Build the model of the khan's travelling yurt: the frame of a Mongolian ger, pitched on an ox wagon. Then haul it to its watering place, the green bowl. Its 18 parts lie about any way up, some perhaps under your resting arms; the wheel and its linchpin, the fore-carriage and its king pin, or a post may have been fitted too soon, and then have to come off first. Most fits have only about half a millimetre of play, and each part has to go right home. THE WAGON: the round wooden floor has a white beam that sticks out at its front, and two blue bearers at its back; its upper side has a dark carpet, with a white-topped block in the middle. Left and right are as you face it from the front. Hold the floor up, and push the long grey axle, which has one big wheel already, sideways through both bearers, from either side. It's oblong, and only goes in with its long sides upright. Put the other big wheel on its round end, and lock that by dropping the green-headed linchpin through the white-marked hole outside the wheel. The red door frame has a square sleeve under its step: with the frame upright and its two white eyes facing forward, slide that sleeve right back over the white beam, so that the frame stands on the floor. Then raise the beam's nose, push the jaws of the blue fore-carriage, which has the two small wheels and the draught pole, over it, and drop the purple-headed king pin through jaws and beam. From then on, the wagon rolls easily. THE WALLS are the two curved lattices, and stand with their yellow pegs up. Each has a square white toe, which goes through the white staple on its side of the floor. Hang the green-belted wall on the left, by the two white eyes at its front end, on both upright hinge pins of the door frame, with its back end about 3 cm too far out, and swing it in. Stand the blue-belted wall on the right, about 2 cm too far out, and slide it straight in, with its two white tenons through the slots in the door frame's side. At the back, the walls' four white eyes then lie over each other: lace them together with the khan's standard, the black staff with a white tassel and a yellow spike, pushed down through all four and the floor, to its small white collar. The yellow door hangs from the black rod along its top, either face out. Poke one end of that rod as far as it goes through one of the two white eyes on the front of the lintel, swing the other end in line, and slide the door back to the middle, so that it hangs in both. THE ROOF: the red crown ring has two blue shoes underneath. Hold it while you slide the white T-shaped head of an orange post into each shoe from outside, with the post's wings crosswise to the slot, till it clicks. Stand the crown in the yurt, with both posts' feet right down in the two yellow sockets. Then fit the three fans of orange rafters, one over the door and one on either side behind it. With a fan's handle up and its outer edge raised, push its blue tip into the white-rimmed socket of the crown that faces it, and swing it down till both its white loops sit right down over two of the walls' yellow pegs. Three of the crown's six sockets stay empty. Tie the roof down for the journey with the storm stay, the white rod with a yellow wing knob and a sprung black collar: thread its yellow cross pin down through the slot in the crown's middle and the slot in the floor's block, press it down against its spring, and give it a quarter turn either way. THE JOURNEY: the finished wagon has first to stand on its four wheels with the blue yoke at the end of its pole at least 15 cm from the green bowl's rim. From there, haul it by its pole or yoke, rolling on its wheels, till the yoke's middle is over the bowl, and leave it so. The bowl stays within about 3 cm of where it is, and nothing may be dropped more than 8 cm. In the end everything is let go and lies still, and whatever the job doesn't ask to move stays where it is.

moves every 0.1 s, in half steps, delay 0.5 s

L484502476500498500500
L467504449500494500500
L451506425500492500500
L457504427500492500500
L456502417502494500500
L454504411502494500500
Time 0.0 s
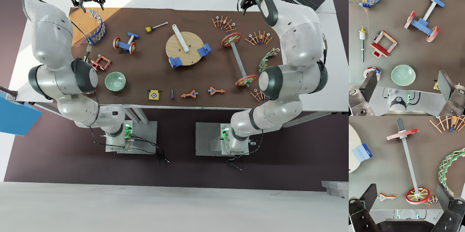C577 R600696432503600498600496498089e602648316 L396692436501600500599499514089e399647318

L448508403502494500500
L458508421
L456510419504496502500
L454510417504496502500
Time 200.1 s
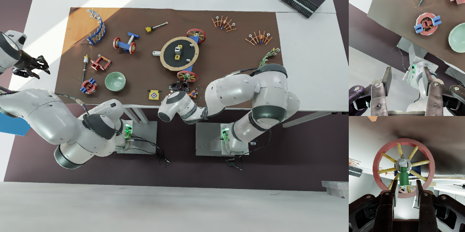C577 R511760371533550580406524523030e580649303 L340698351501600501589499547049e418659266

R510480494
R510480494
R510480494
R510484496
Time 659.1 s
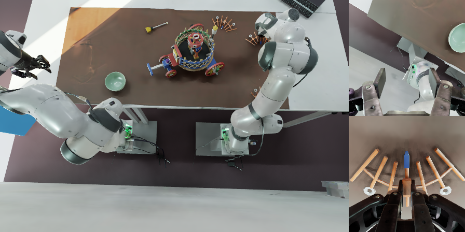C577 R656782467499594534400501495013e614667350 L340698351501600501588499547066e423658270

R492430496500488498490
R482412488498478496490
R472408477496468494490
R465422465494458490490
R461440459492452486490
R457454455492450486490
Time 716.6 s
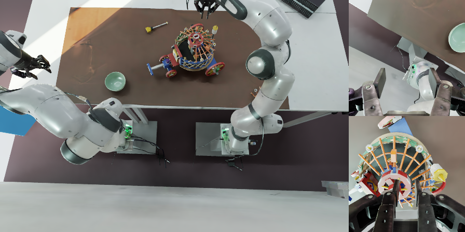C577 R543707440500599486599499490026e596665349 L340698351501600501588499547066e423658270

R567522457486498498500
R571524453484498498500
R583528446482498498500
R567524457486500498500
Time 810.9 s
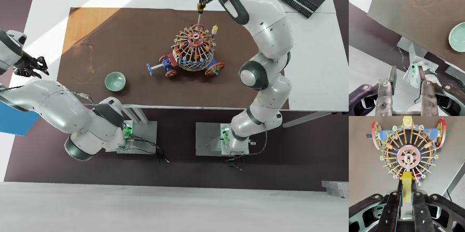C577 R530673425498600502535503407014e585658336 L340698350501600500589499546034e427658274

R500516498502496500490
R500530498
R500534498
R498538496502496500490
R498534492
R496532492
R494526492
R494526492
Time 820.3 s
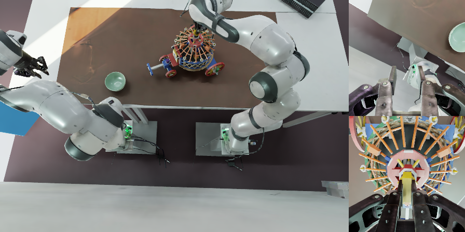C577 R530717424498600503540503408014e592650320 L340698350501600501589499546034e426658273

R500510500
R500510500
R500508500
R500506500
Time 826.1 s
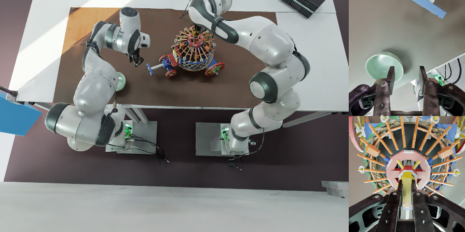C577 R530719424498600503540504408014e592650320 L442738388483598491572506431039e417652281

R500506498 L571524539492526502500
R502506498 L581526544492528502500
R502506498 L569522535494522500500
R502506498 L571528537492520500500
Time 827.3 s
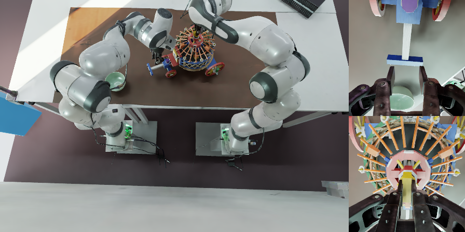C577 R530719424498600503540504408014e592650320 L470751400477597492540502408039e414648314

R502506498 L518516512500500500500
R500506498 L516516512
R500506498 L516516512500500500500
R502506498 L516516512
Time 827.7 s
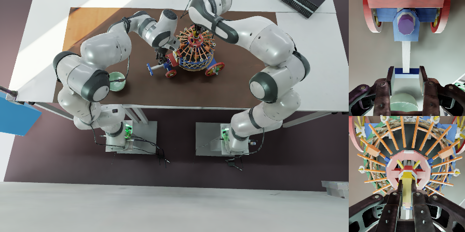C577 R530719424498600503540504408014e592650320 L474756401476597491536500407039e413649323

R502506498 L514510510
R502506498 L512504510
R500506498 L510500510
R500506498 L508498510
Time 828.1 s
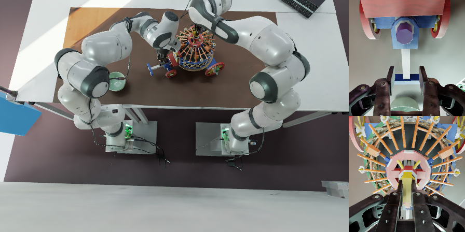C577 R530719425498600503540504408014e592650320 L475759402476597491533500406039e413650327

R502506498 L506498508
R502506498 L506498508
R502506498 L506498506
R500506498 L504500504
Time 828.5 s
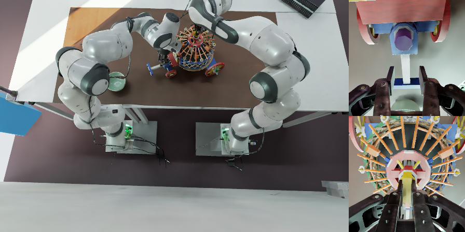C577 R530719425498600503540504408014e592650320 L476760402476597491533499405039e412651329

R500506498
R502506498
R502506498
R502506498 L496498498
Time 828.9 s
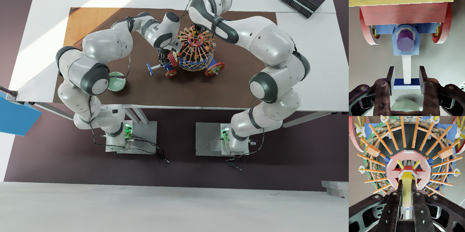C577 R530719425498600503540504408014e592650320 L477760403476597492534500406039e412651330

R500506498 L496496498
R500506498 L496496498
R502506498 L496496498
R502506498 L496496498
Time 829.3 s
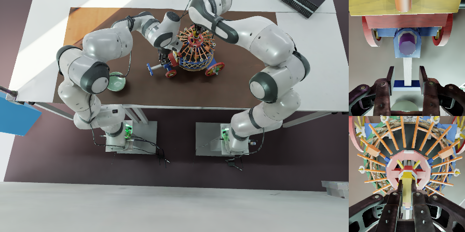C577 R530719425498600503540504408014e592650320 L477760403477597491535500406039e412651331

R502506498 L496498498
R500506498 L492514498
R500506498 L490528496
R500506498 L486540496
R502506498 L486548494
R502506498 L490542496
R502506498 L494540500
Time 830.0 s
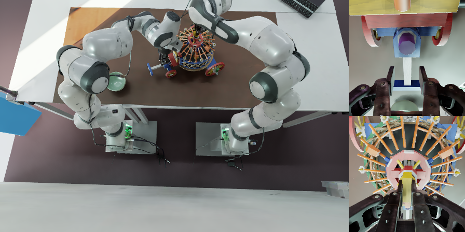C577 R530719425498600503540504408014e592650320 L477760403476597491535500406039e412651331

R500506498 L494536502
R500506498 L494536502
R502506498 L492536502
R500506498 L492536502
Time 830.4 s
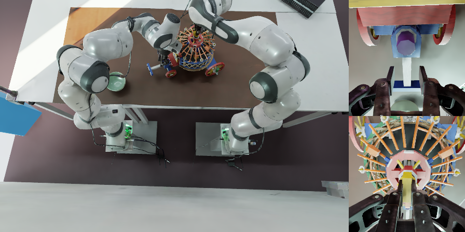C577 R530719425498600503540504408014e592650320 L475763402475596490534500406039e412652332

R500506498 L492536502
R502506498 L494530502
R502506498 L496526502
R500506498 L498520502
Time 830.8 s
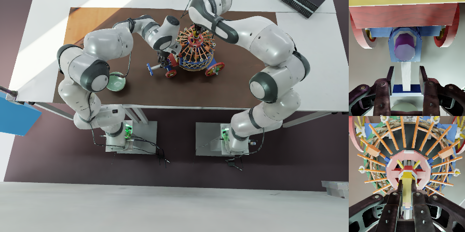C577 R530719425498600503540504408014e592650320 L475766402475596490534499406039e412652333

R500506498 L498518504
R502506498 L498518504
R502506498 L498518504
R500506498 L498516502
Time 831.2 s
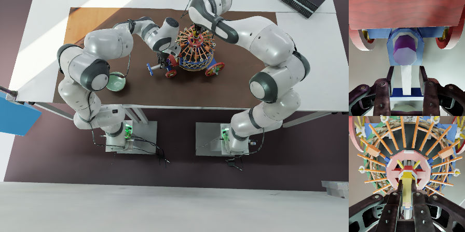C577 R530719425498600503540504408014e592650320 L474768402475596490534499406039e412652333

R500506498 L498510500
R500506498 L498504500
R500506498
R500506498
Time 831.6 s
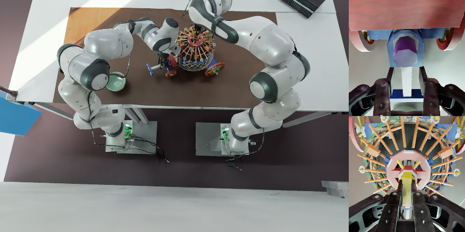C577 R530719425498600503540504408014e592650320 L474769402476597491535500406039e412652334

R502506498
R500506498
R502506498
R502506498
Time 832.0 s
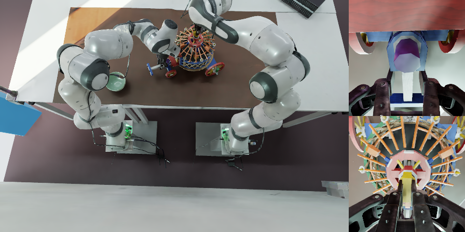C577 R530719425498600503540504408014e592650320 L474771402476597491535500406039e411652334

R502506498
R502506498
R500506498
R500506498 L500496500502500502461
R502506498 L500498500502500502461
R502506498 L500496500500500502463
R502506498 L500496500500500500479
R500506498 L500496500500500500484
R500506498 L500496500500500500484
R500506498 L500496500500500500484
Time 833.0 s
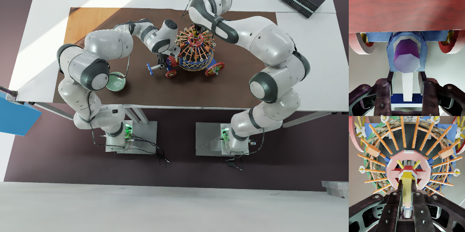C577 R530719425498600503540504408014e592650320 L474771402476597492535501406018e412652334

R500506498
R500506498
R500506498
R500506498
R502506498
R502506498
R502506498
R500506498
R500506498
R500506498
R500504498498492500490
R500500498498482500490
R500500498498472500490
R502500498498466500490
R502500498498464500490
R502500498498464500490
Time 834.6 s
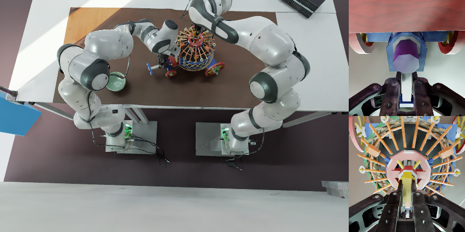C577 R530719425497600503540504408014e592650320 L474771402476597492535501406016e412652334

R502500498498464500490
R502500498496462500490
R502500498496462500490
R502500498496462500490
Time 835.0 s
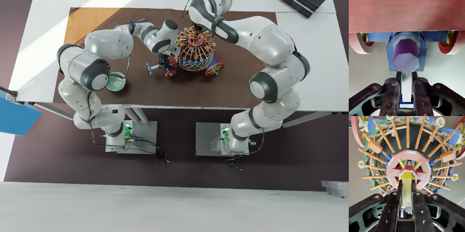C577 R530719425497600503553504416014e592650320 L474770402476597492535501406016e412652333

R502500498496462500490
R502498498496462500490
R502498498496462500490
R502498498496462500490
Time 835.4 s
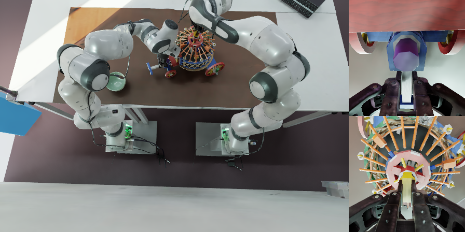C577 R530719425497600503568504427014e592650320 L474770402476597492535501406016e412652333

R502498498496462500490
R502498500496462498490
R502498500496464498490
R502498498496464498490
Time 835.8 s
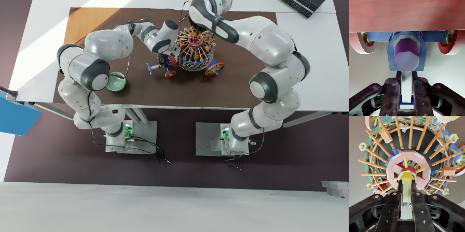C577 R530719425496600502581505442014e592650320 L474770402476597492535501406016e412652333

R502498498496462498490
R502498498496462498490
R502498498494462498490
R502498498494462498490
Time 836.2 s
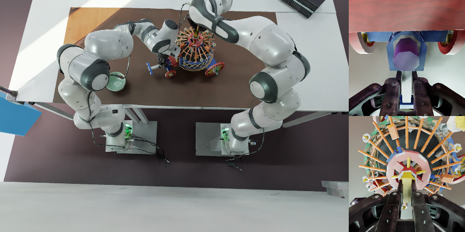C577 R530719425496600502591505458014e592650320 L474770402476597492535501406016e412652333

R502498498494462498490
R502498500494462498490
R502498500494462498490
R502498500494462498490
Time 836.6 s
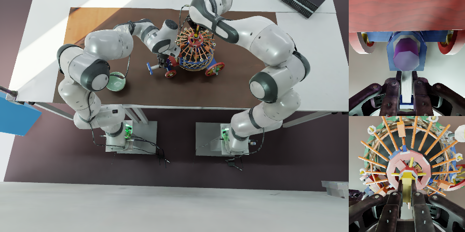C577 R530719425496600502597504478014e592650320 L474770402476597492535501406016e412652333

R502498500494462498490
R502498500494462498490
R502498500494460498490
R504498500494460498490
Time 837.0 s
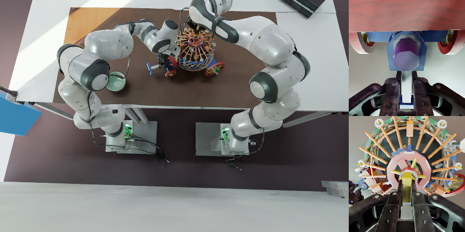C577 R530719425496600502600504494014e592650320 L474770402476597492535501406016e412652333

R504498500494462498490
R504498502494462496490
R504498502494462496490
R504498502494462496490
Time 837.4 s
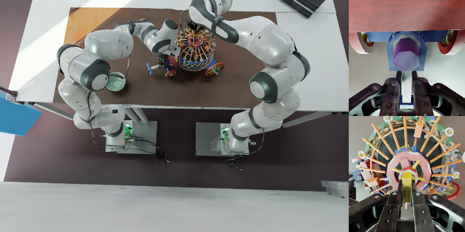C577 R530719424496600501599504513014e592650320 L474770402476597492535501406016e412652333

R504498502494472496490
R504498502492484496490
R504498504492492496490
R504498504492494496490
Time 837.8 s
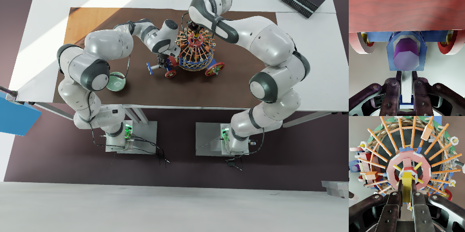C577 R530719424496600501595503532014e592650320 L474770402476597492535501406016e412652333

R504498504492496496490
R504498504492496496490
R504498506494498498490
R502498508
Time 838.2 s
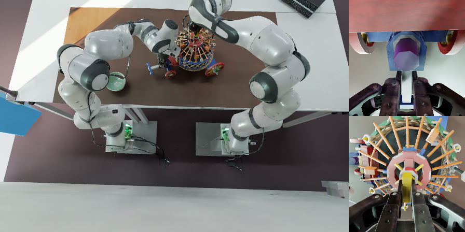C577 R530719424496600501591503541014e592650320 L474770402476597492535501406016e412652333

R502498506
R502498504
hold
hold
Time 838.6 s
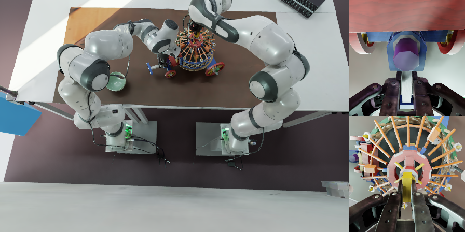C577 R530719424497600497590504542014e592650321 L474770402476597492534501406016e412652333

hold
R502498502
R502498502
hold
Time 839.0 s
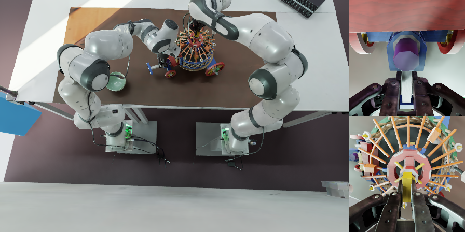C577 R530719424497600496590504543014e592651323 L474770402476597492534501406016e412652333

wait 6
R502498500
hold
hold
hold
hold
hold
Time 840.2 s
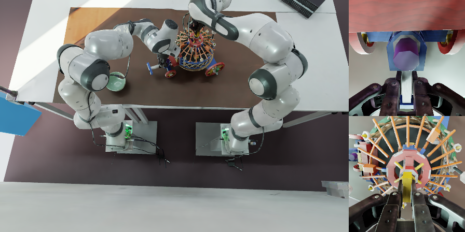C577 R530719425498600497590503543014e592651323 L474770402476597492534501406016e412652333

hold
hold
hold
hold
hold
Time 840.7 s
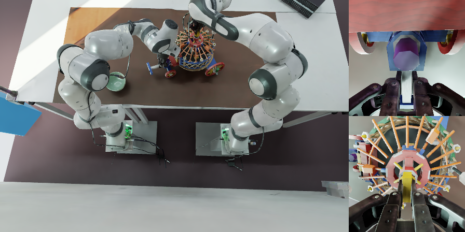C577 R530719425498600497590503543014e592651323 L474770402476597492534501406016e412652333

hold
hold
hold
R498498498
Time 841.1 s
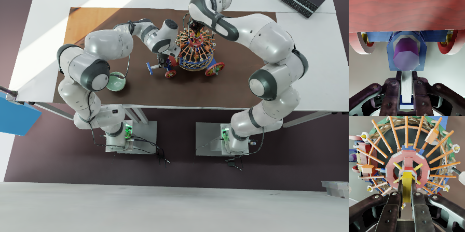C577 R531718425498600498590503543014e592650322 L474770402476597492534501406016e412652333

R500498500500500500490
hold
R500496500
R500496500500500500514
hold
R500498500500500500514
R500496500500500500506
R496496498
R496496498
R496474498
